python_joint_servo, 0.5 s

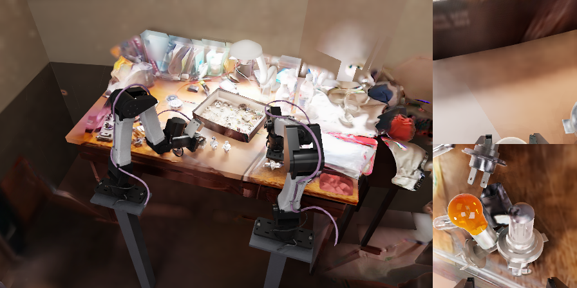R joints 21 83 51 -40 11 111, 292 -230 90, 35 -6 -94, -94 2 -35, 31. L joints -31 107 24 57 -1 0, 349 107 46, 78 -45 -43, -50 -87 1, 16. Camera -674 -285 1038, 69 22 -68, 30 -95 0
right.servo_j([0.375, 1.447, 0.892, -0.705, 0.184, 1.945])
right.gripper.move(0.031)
left.servo_j([-0.532, 1.859, 0.417, 0.997, -0.009, -0.007])
left.gripper.move(0.016)

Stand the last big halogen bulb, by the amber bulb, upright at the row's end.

right.servo_j([0.370, 1.452, 0.899, -0.747, 0.188, 1.959])
left.gripper.move(0.009)
